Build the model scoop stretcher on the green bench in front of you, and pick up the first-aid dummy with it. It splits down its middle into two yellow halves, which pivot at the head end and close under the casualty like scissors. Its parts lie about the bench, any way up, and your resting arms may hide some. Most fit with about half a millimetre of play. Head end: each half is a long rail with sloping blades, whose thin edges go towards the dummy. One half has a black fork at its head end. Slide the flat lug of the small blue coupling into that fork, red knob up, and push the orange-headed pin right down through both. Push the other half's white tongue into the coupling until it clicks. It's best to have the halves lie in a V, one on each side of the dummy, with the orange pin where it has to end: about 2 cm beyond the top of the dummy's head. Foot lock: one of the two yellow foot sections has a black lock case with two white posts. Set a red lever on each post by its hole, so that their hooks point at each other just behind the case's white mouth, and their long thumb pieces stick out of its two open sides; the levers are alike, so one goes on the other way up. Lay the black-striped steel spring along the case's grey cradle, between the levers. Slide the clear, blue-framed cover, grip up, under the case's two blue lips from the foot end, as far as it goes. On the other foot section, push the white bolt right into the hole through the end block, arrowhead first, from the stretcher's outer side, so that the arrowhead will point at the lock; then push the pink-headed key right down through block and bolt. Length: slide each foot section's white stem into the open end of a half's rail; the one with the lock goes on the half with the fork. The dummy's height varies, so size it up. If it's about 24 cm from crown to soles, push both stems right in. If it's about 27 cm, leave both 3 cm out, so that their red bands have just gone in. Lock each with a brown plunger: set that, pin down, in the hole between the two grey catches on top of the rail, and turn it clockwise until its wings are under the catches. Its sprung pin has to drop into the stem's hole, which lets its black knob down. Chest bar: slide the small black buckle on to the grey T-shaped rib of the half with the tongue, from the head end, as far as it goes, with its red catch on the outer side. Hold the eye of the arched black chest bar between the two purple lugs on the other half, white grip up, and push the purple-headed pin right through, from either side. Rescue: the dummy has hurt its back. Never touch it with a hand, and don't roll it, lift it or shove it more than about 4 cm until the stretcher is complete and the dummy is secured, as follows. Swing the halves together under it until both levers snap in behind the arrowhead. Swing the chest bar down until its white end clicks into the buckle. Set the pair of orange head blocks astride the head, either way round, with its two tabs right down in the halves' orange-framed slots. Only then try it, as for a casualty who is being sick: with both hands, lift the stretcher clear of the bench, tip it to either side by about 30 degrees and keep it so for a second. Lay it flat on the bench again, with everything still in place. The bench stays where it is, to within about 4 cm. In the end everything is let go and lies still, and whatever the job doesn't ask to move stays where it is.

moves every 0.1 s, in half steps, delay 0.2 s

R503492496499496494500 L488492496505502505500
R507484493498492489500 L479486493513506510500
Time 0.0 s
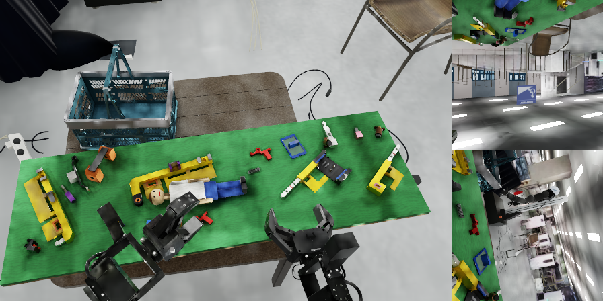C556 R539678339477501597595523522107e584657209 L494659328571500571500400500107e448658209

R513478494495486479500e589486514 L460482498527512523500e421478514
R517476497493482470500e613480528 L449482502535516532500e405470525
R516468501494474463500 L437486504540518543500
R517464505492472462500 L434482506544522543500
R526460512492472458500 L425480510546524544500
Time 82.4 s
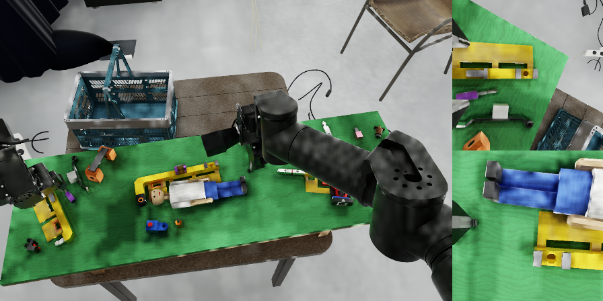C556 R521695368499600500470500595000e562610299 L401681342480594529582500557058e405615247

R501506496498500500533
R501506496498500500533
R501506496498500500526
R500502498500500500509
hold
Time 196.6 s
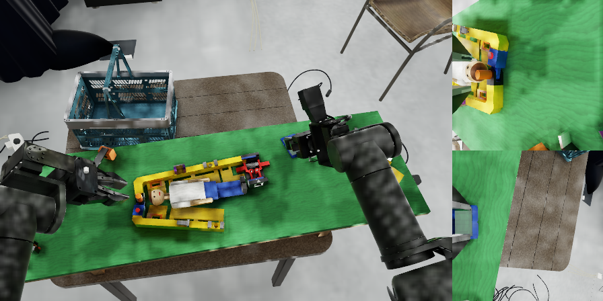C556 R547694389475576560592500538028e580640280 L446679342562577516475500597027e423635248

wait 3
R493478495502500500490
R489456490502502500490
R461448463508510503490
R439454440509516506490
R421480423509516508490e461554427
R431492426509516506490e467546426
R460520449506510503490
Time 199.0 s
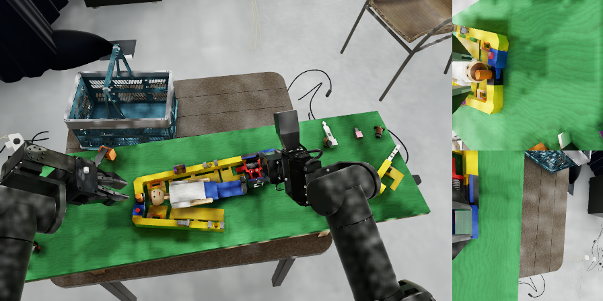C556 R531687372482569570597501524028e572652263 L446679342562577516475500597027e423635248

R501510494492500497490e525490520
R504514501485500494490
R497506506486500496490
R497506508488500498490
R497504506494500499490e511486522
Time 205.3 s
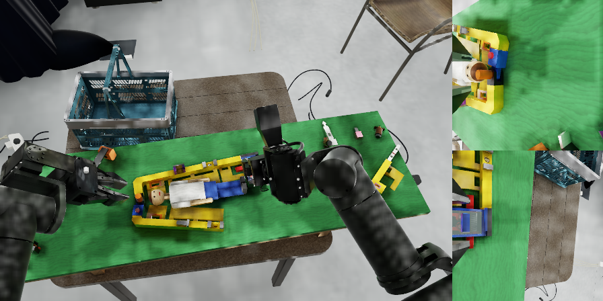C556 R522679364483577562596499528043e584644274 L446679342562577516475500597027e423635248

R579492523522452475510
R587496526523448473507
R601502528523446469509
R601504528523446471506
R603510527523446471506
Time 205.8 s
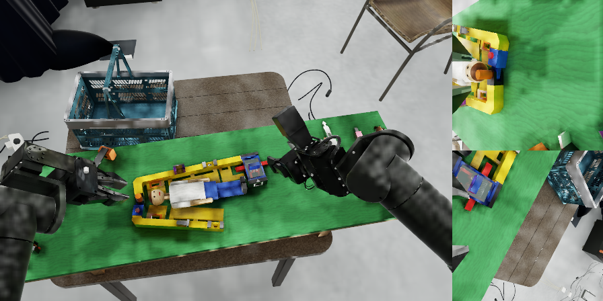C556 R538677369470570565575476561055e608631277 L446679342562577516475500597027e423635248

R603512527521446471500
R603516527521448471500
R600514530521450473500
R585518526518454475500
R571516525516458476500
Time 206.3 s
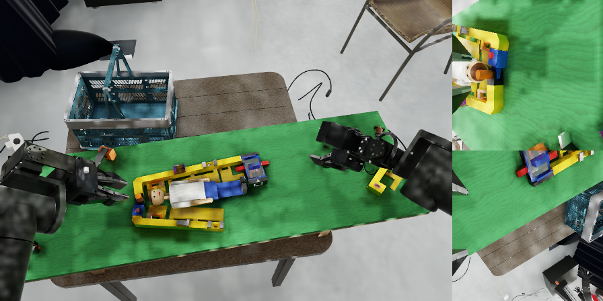C556 R560678376454565560529447580062e627616274 L446679342562577516475500597027e423635248

R543516521511468483500
R523514520508480489500
R506508511505492495500
R505502505
hold
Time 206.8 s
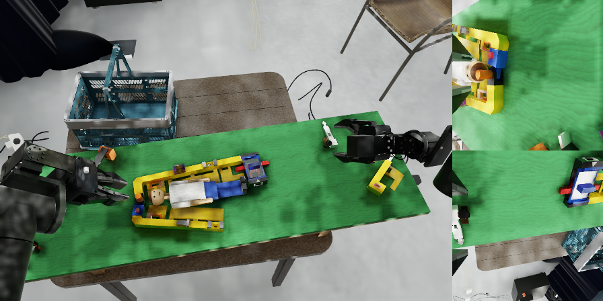C556 R571681381447566553497436577062e626614276 L446679342562577516475500597027e423635248

hold
hold
R497518504500496500478
R494538509500490500478
R488546514498492500484
R485540518498496500500
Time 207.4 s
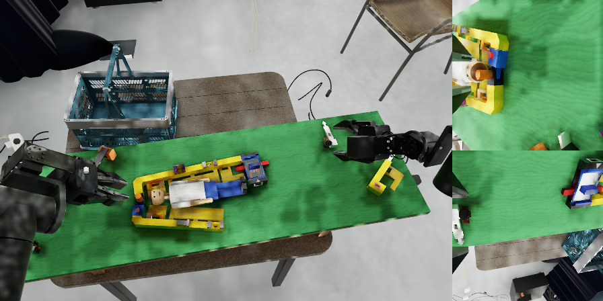C556 R571683382446566552495436576050e624616277 L446679342562577516475500597027e423635248

R483528516
R488520512
R495510507500500500460
R497502504500500500460
R500500502500500500472
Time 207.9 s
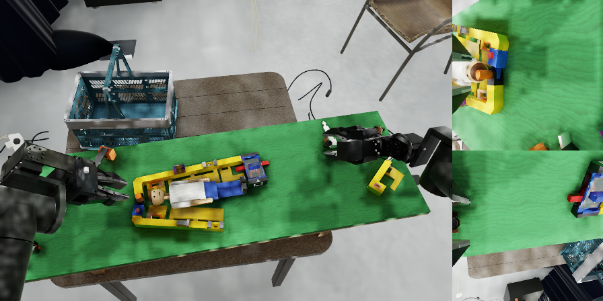C556 R568691385444566549492436577035e615620282 L446679342562577516475500597027e423635248

R500500500500500500485
R500500500500500500485
R500500500500500500485
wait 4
R488484498494500499490
R475468494490502500490
R435458490484504501490
R407462483476506500490
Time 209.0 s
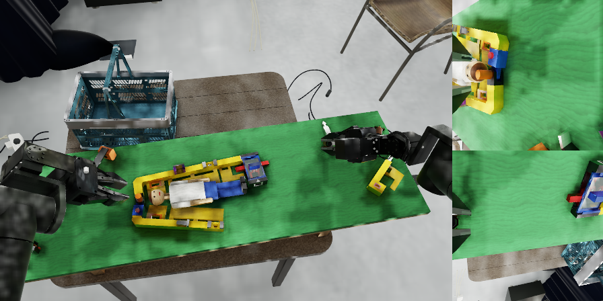C556 R566690385445568548492439579016e614620283 L446679342562577516475500597027e423635248

R376464478473506502490
R366470477473506504490
R358476475473504504490
R360478476473504502490
R360480474473504502490
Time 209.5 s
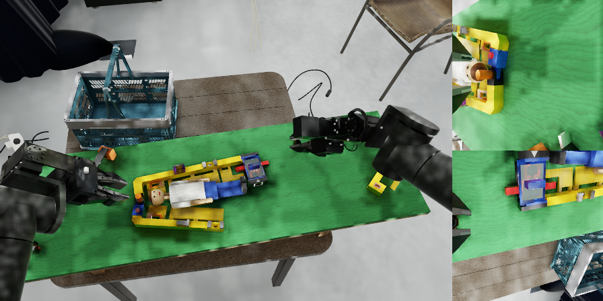C556 R542684380448578535499459591016e609618287 L446679342562577516475500597027e423635248

R362482474473506502490
R368488477474506500490e382502530
R366490475472506500490e369494524
R380496477471508502490
R395500483473508502490
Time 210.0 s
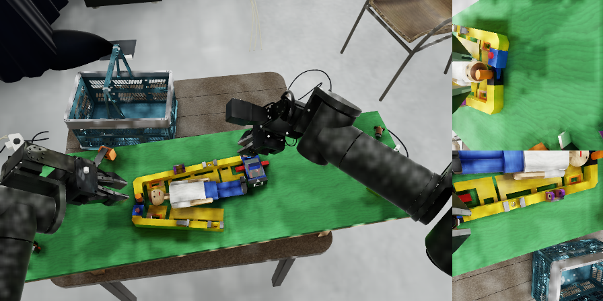C556 R509681373450585517504482598016e584617296 L446679342562577516475500597027e423635248

R435514492480506501490
R459522493486504500490
R490518498492504499490
R494504497
hold
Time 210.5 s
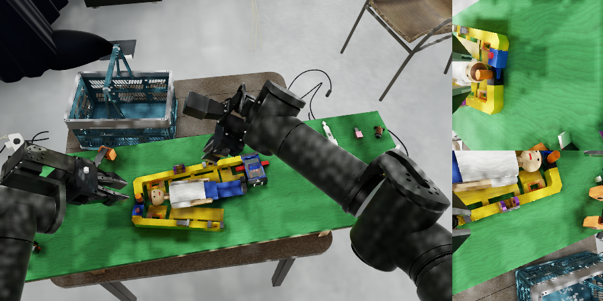C556 R490684370450586504509500600016e558613297 L446679342562577516475500597027e423635248

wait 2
R500502500
R500504500
R498510498
R496514497
R498514498
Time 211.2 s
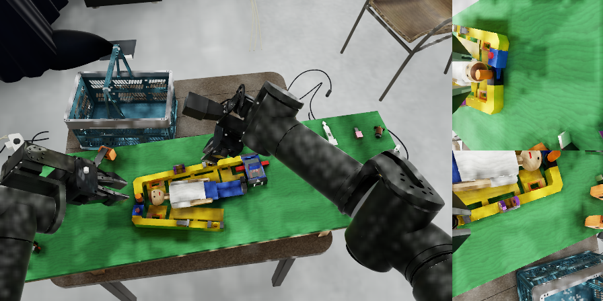C556 R490685370450587504510501600016e556613297 L446679342562577516475500597027e423635248

R500516498
R500518498
R498514498
R500508498
hold
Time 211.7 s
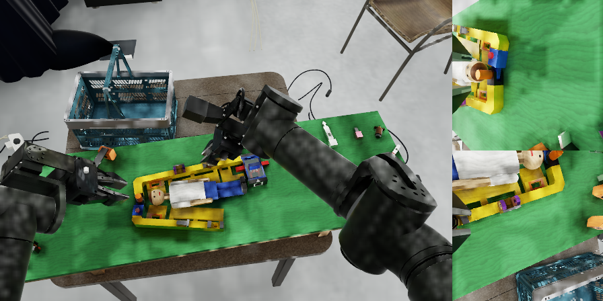C556 R490688370449586504510501600016e554613296 L446679342562577516475500597027e423635248

hold
hold
hold
hold
hold
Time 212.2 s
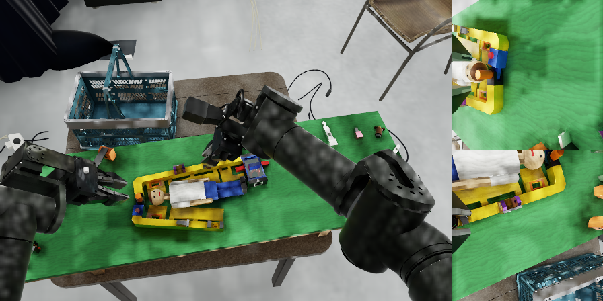C556 R490688370450586504509501600016e554612296 L446679342562577516475500597027e423635248

hold
hold
hold
hold
hold
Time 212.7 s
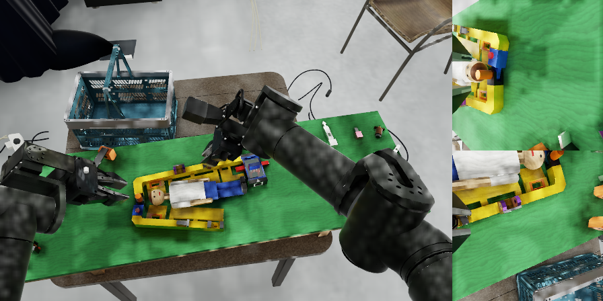C556 R490688370450586504509501600016e554612296 L446679342562577516475500597027e423635248

hold
R502502500500516498490
R502502502500532498490
R502502500500536500490
R500502500500536502490
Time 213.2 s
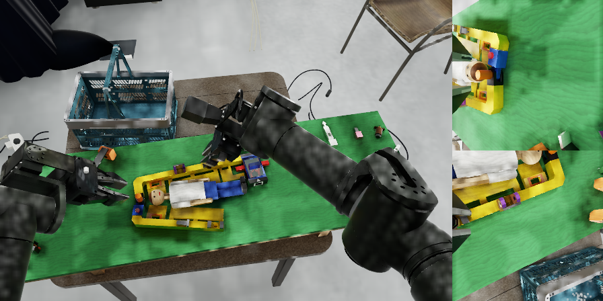C556 R490688370451587508518500598016e555612297 L446679342562577516475500597027e423635248

R500502500500538502490
R500502500500538502490
R500502498498536502490
R498502498498536502490
R498502498500538502490
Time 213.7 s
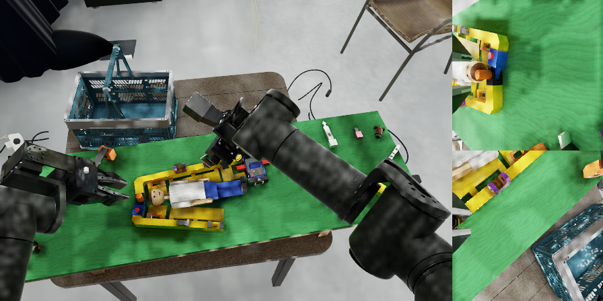C556 R491688371457587525550500587016e559617295 L446679342562577516475500597027e423635248

R498502498500538502490e495512491
R498502498498538502490e495506495
R502502498498536500490
R500504498498538502490
R500504500500538502490
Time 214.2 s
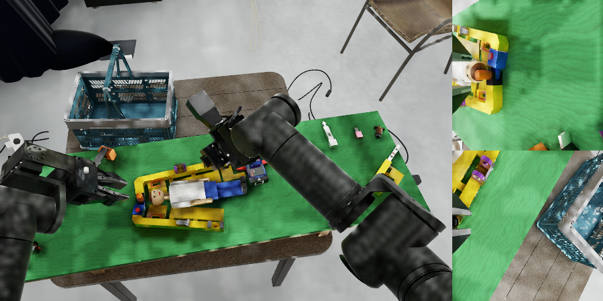C556 R492688372468587538576499565016e558620293 L446679342562577516475500597027e423635248

R500504500500536502490
R500504498500536500490
R500504498498538500490
R500504498498536500490
R500502498500520500490
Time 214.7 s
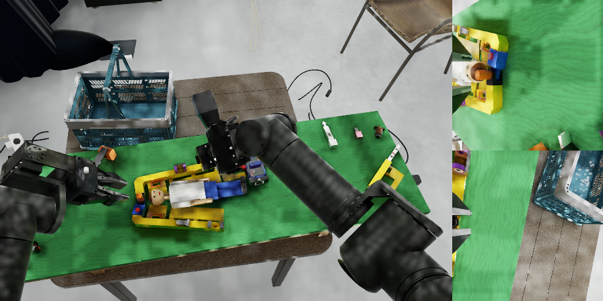C556 R492688372482587547594501535016e557622292 L446679342562577516475500597027e423635248

hold
hold
hold
R498504498
hold
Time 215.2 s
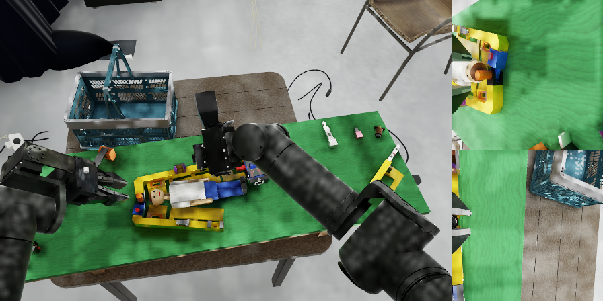C556 R493688372488587548597501523016e557622292 L446679342562577516475500597027e423635248

R498502498500500500525
R498502498500500500525
R500502498500500500521
R500500500500500500506
hold
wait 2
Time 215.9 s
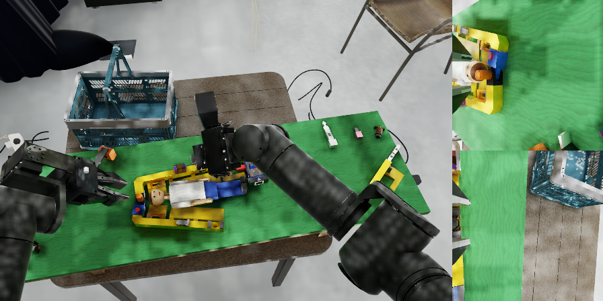C556 R492688372488587549597501523039e557622292 L446679342562577516475500597027e423635248

R503492496
R502482490
R502468488
R503460484
R504454488e529496509
R504456488e528490513
R506472499
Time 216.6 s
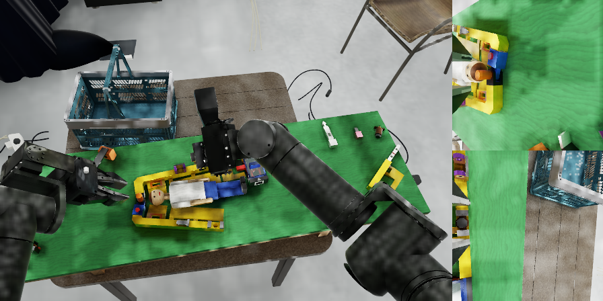C556 R493681368488587548597501523039e560624292 L446679342562577516475500597027e423635248

R500488502
hold
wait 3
R517490497502506498500
R536482492504512499500
R567490488508520499507
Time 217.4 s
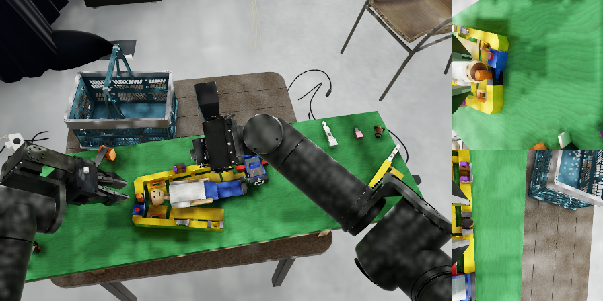C556 R494676368489587549598500522039e565624293 L446679342562577516475500597027e423635248

R591498488510528500507
R612510485510530500509e594542466
R620512485511528498506e599534463
R630516484511528496508
R624516483511526498506
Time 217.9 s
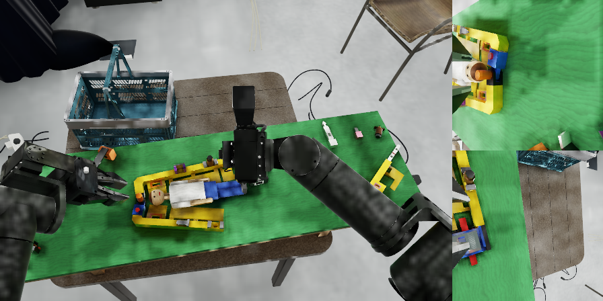C556 R515674366501582557600498500048e581632287 L446679342562577516475500597027e423635248

R630516486509526497509
R630514486509526497506
R629514488511528498506
R628516486511528498500
R628518486509528497500
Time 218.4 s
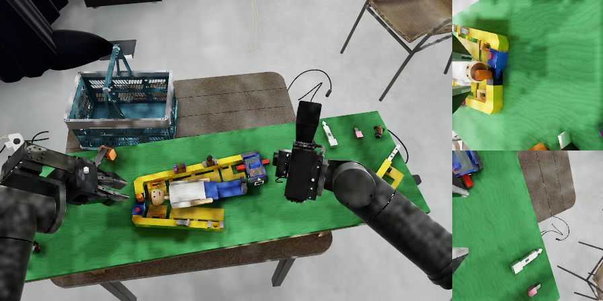C556 R547677363518576563597497476059e602637275 L446679342562577516475500597027e423635248

R628518486509528497500
R627518488511528498500
R627518490511528496500
R613518492511528496500
R598518493511528498500e514510464
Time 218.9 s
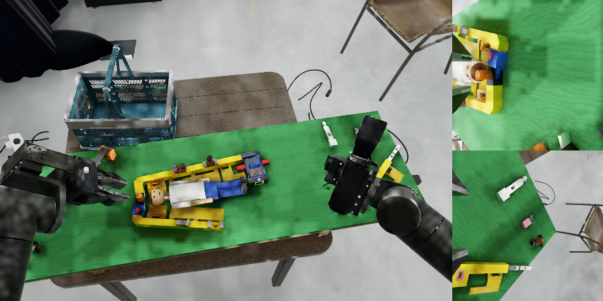C556 R580680361535569563588498453061e617637263 L446679342562577516475500597028e423635248

R569520497506520499500e500514474
R548520502502514500500
R522512503502508500500
R508504501
hold
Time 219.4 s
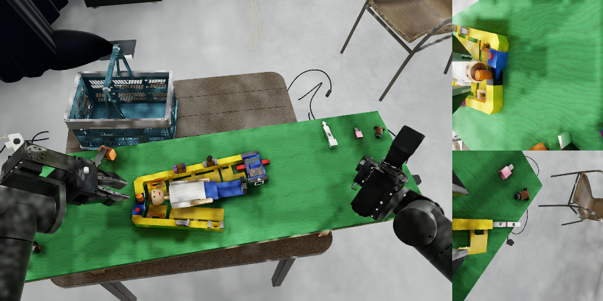C556 R598684360548564560578500438061e620638257 L446679342562577516475500597028e423635248

hold
hold
R505522505500500500479
R509540509500500500479
R512544512498500500485
R515538519
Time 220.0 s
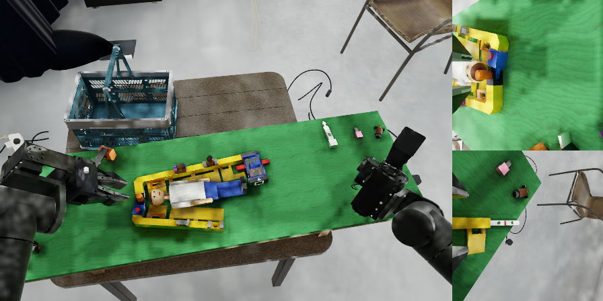C556 R599686361548564560578501437050e619639257 L446679342562577516475500597028e423635248

R515524519
R512518514
R505508509500500500460
R501502504500500500460
R498498502500500500471
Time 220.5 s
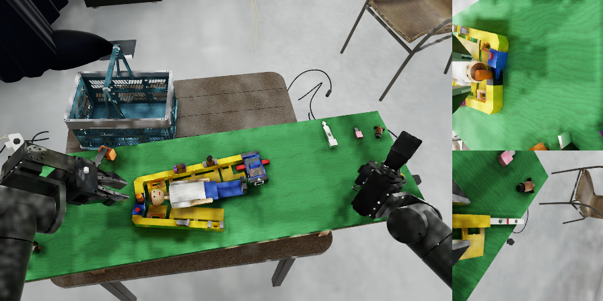C556 R603694365548565559578500437035e617640258 L446679342562577516475500597028e423635248

R498500502500500500485
R498500502500500500485
R500500500500500500485
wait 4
R492486499500492500490
R486474496500486500490
R474472488500468500490
R461478480500452500490
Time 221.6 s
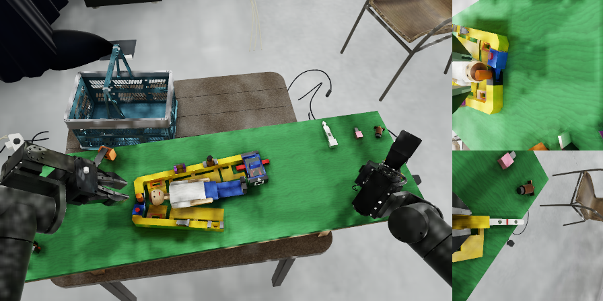C556 R602692365546565561580500440016e619639258 L446679342562577516475500597028e423635248

R447482467500440498490
R433488461500436498490
R424494454500434500490
R420496453500434500490
R417498450500434498490
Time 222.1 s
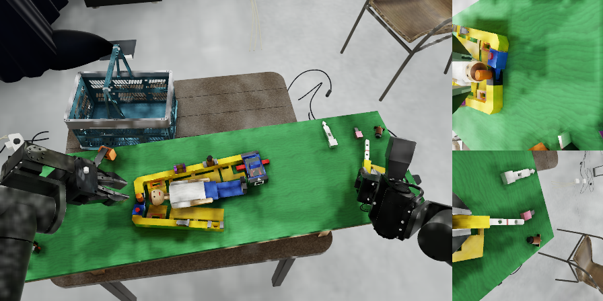C556 R588687359512564576599501484016e631629253 L446679342562577516475500597028e423635248

R415498450500434498490
R413500448500434498490
R413498452500436498490
R411498451500436500490
R410496453500434500490
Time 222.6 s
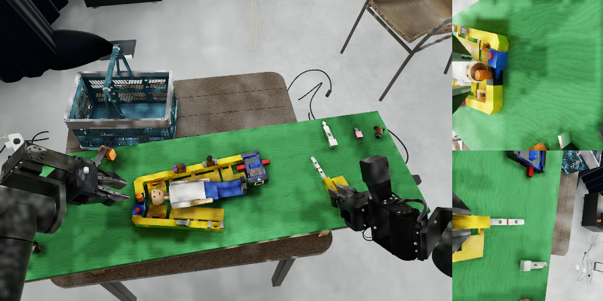C556 R565688346467564569590501543016e638620253 L446679342562577516475500597028e423635248

R416498456502434500490
R415498460502436500490
R421504461500436500490
R425504464500436502490e464530533
R441508474502442502490e463530531
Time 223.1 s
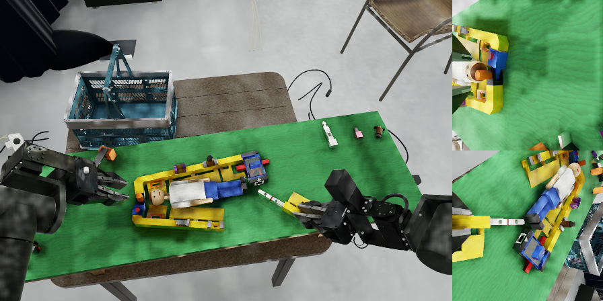C556 R542688333433565537549501587016e635620258 L446679342562577516475500597028e423635248

R451512480502450502490
R469518489502466500490
R480520497500480500490
R492514501500492500490
R495502503
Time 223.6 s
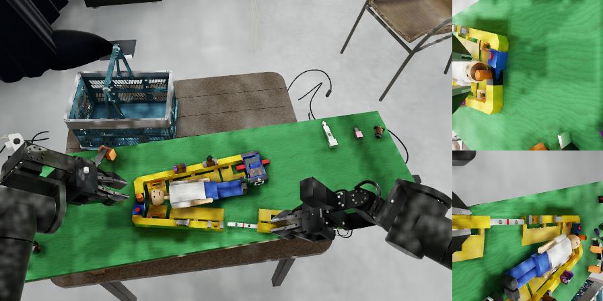C556 R530692327423564505507501600016e627626265 L446679342562577516475500597028e423635248

hold
hold
R497502504
R497506504
R494506501
R492502501
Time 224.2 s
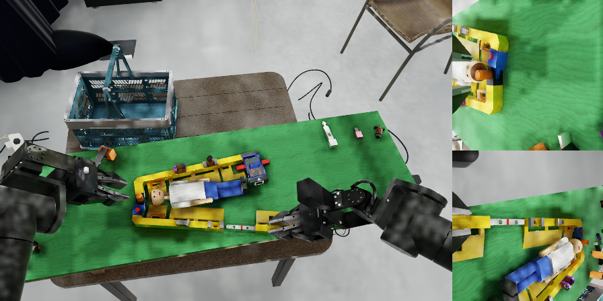C556 R529693327423564504505501600016e625627266 L446679342562577516475500597028e423635248

R490502500
R490502500
R486502500
R484502499
R484502499
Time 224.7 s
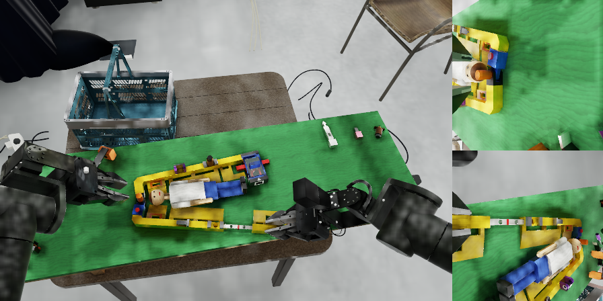C556 R527694327423564504505501600016e624628266 L446679342562577516475500597028e423635248

R492502499
hold
hold
hold
R488502500
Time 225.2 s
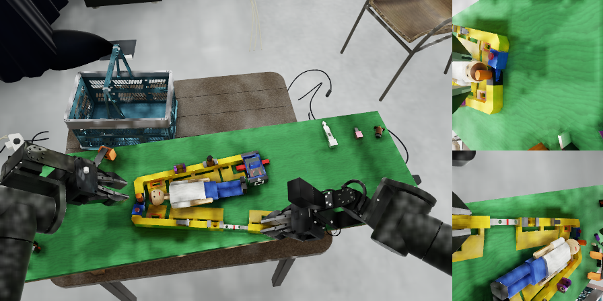C556 R525694327423563504505501600016e622629267 L446679342562577516475500597028e423635248

R475502502
R467500501
R467500501
R467500501
R469500501
R482500501
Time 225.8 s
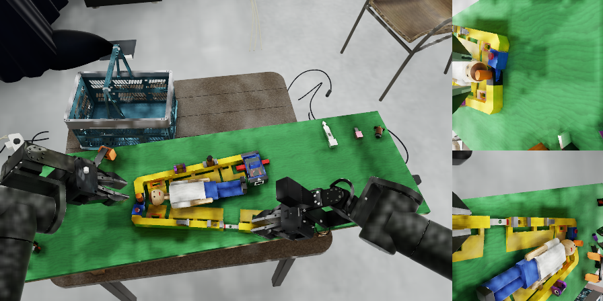C556 R518694328423564504505501600016e619631269 L446679342562577516475500597028e423635248

R484500501
R484500501
R482500501
R488500502
R488500502
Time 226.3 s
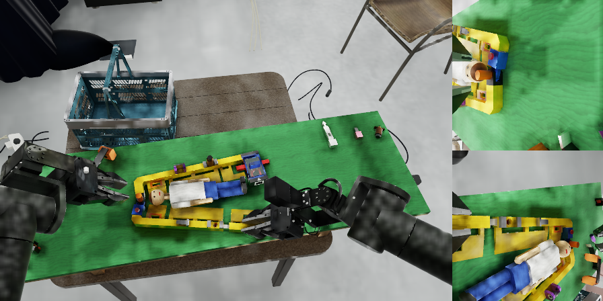C556 R513694328423564504505501600016e615633271 L446679342562577516475500597028e423635248

R486500502
R484500501
R490500500
R496500499
hold
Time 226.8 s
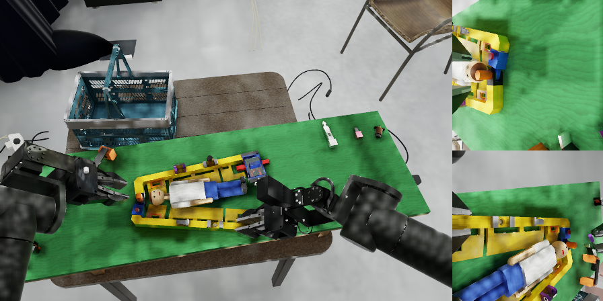C556 R510694328423564504505501600016e613634272 L446679342562577516475500597028e423635248

hold
hold
R498500500500500500525
R498500500500500500525
R498500500500500500521
R500500502500500500506
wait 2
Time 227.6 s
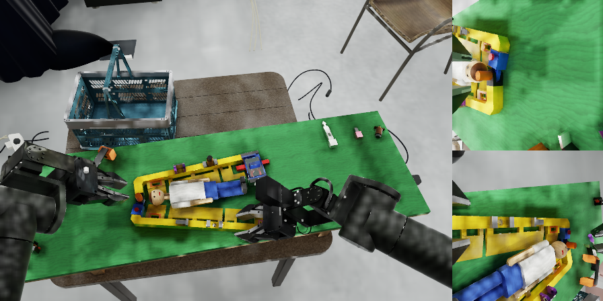C556 R510694328423564504505501600039e613634272 L446679342562577516475500597028e423635248

hold
R508492499
R514484498
R522474500
R524466500
R524460500
R522456500
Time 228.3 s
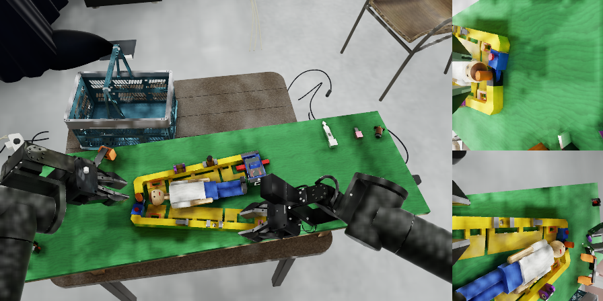C556 R512690328423564504505501600039e615632271 L446679342562577516475500597028e423635248

R514472502
R506488503
hold
hold
R506494501500504500500 L500490498507500507500
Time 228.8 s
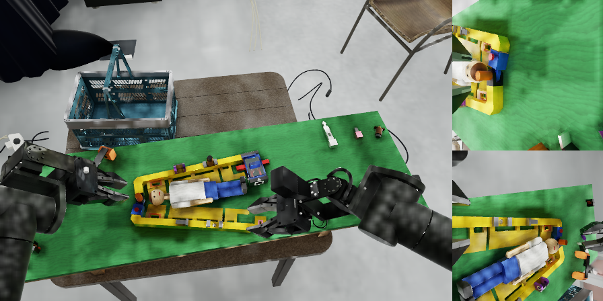C556 R516684328423564504505501600039e620629271 L446679342562577516475500597028e422635248

R511492506500506500500 L500482498512498516500
R513492506500508500500 L505486497524498528500
R513492506500508500500 L509492495532498538500
R517492509502510502505 L516498488537502544507e469510438
R522494514502514502505 L520500487541504547507e469504440
R527498519500518500505 L521502485543510547508
